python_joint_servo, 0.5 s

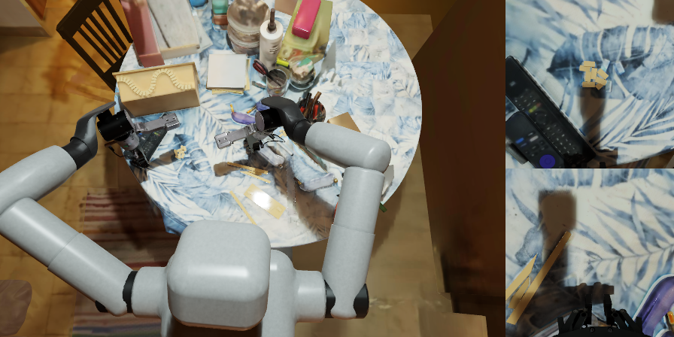R joints 102 13 -135 -74 54 11 38, 479 -19 46, 7 29 -95, 93 34 17, 15. L joints -119 52 145 -95 -57 46 -41, 408 329 86, 0 0 -100, -89 -47 0, 16. Camera 40 -45 1177, 29 1 -96, 2 -100 0
right.servo_j([1.774, 0.219, -2.361, -1.289, 0.947, 0.187, 0.660])
right.gripper.move(0.015)
left.servo_j([-2.084, 0.899, 2.531, -1.650, -0.996, 0.804, -0.723])
left.gripper.move(0.016)

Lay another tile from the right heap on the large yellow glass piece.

right.servo_j([1.727, 0.180, -2.420, -1.001, 0.589, -0.178, 0.968])
right.gripper.move(0.016)
left.gripper.move(0.015)
